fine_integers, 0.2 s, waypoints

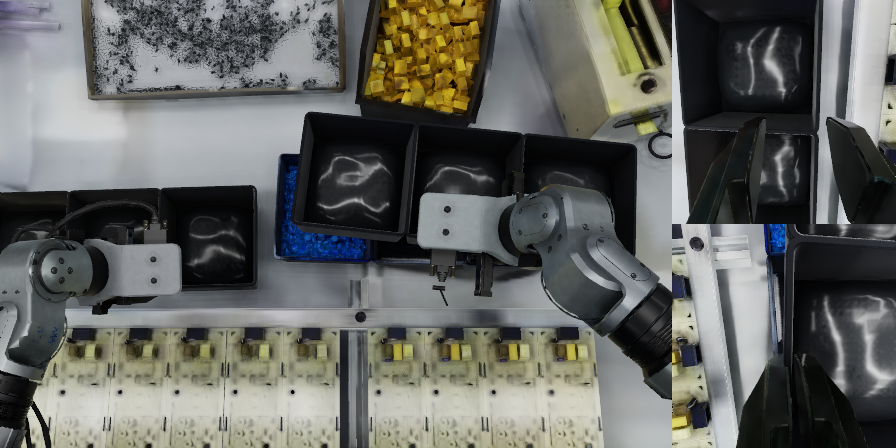R 315 -105 175, 11 36 -93, 99 -8 9, 3. L 283 221 116, 18 -38 -91, -98 -5 -17, 34. Camera 147 8 886, 25 2 -97, 3 -100 -1
31468,-10487,17483,-21246,-19900,-4975,320,28343,22101,11607,20853,-20612,6022,3407

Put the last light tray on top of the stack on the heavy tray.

30712,-8223,14128,-20816,-20347,-5008,0,26551,28249,8724,20944,-20162,5191,3436
